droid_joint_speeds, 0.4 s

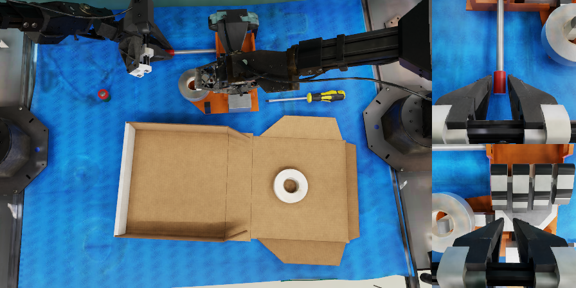R joints -9 20 12 -21 57 92, 126 -55 50, 31 1 -95, 0 -100 -1, 9. L joints 43 15 38 -88 30 120, 217 87 30, 0 -71 -70, -100 -1 1, 13. Camera -170 -7 771, 20 -1 -98, -6 -100 0

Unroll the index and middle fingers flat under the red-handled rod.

[-0.08, 0.00, -0.02, 0.00, -0.01, -0.08, 0.84, 0.00, 0.00, 0.00, 0.00, 0.00, 0.00, 1.00]
